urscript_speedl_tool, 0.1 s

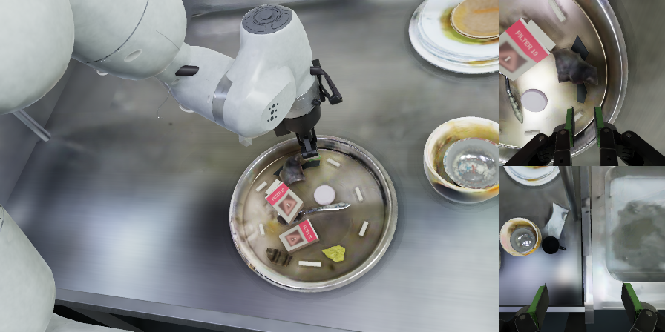R 417 337 260, 8 90 43, 98 0 -18, 88. L -70 672 512, 0 100 9, -8 -9 99, 27. Camera 721, -23 78 58, 96 28 0

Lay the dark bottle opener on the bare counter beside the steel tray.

speedl(in_tool([0.000, 0.000, 0.000, 0.00, 0.00, 0.00]), a=5) # right
rq_move(0) # right
speedl(in_tool([-0.003, -0.010, 0.080, 0.02, 0.01, 0.04]), a=5) # left
rq_move(178) # left
